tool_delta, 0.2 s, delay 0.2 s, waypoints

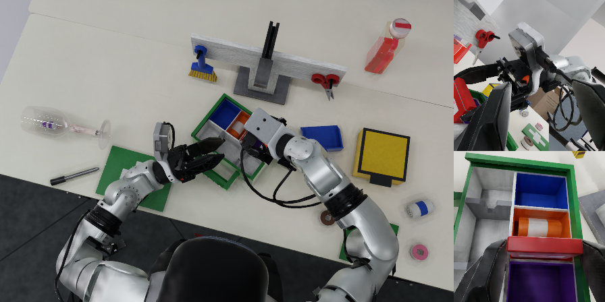R 51 862 270, -57 66 48, 58 -9 81, 54. L -16 787 211, 90 -34 27, -4 -68 -74, 49. Camera 940, 0 97 26, 100 0 0

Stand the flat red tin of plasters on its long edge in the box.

R501500500500500499465 L499500500500500500499
